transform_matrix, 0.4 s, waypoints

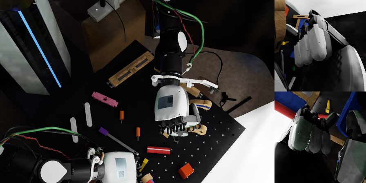R 515 -138 58, -31 41 -86, -78 -62 -1, 18, tips 39 93 69, 39 50 73, 24 75 5, 40 72 -8, 55 70 -20. L 586 63 133, 39 -7 -92, 42 -87 24, 15, tips 19 -92 79, 18 -50 80, 14 -73 18, 31 -73 7, 48 -74 -3. Camera 647 -201 913, -28 30 -91, 73 68 0
right matrix: 0.538 -0.783 -0.313 0.515 -0.668 -0.622 0.408 -0.138 -0.514 -0.011 -0.858 0.058; gripper: 0.018; thumb: 0.039 0.093 0.069; index: 0.039 0.050 0.073; middle: 0.024 0.075 0.005; ring: 0.040 0.072 -0.008; little: 0.055 0.070 -0.020
left matrix: 0.819 0.423 0.387 0.586 0.483 -0.873 -0.068 0.063 0.309 0.243 -0.920 0.133; gripper: 0.015; thumb: 0.019 -0.092 0.079; index: 0.018 -0.050 0.080; middle: 0.014 -0.073 0.018; ring: 0.031 -0.073 0.007; little: 0.048 -0.074 -0.003

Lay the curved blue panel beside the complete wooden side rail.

right matrix: 0.539 -0.784 -0.308 0.514 -0.673 -0.621 0.402 -0.138 -0.506 -0.009 -0.863 0.046; gripper: 0.025; thumb: 0.039 0.093 0.068
left matrix: 0.819 0.424 0.387 0.586 0.483 -0.873 -0.068 0.063 0.309 0.243 -0.920 0.133; gripper: 0.000
